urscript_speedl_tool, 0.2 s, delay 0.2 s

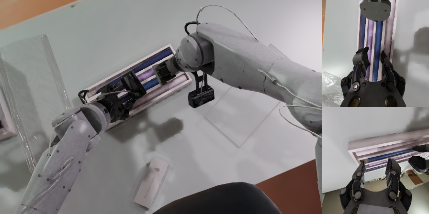R 19 1239 361, -33 94 1, -84 -29 -46, 61. L -89 1236 298, 43 72 54, 56 26 -79, 31. Camera 1288, 0 98 21, 100 0 0

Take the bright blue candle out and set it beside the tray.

speedl(in_tool([0.004, -0.001, 0.006, 0.00, 0.00, 0.00]), a=5) # right
rq_move(128) # right
speedl(in_tool([-0.011, 0.003, 0.011, 0.00, 0.00, 0.00]), a=5) # left
rq_move(188) # left
